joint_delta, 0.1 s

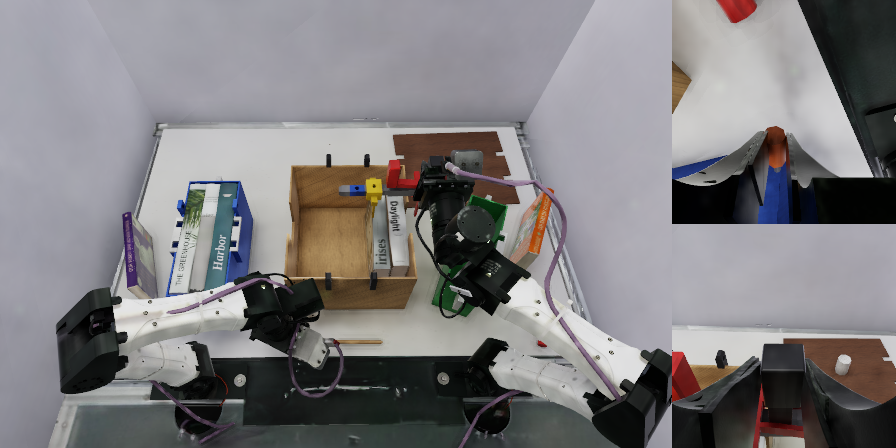R joints 44 55 47 17 42 -8, 311 -173 359, 99 1 13, 1 -100 1, 26. L joints -68 72 45 -59 0 49, 93 150 63, 2 -7 -100, -90 44 -5, 15. Camera -162 15 944, 51 -1 -86, -1 -100 0

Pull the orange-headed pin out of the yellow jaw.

R500500500500500500474 L495519453521494525485
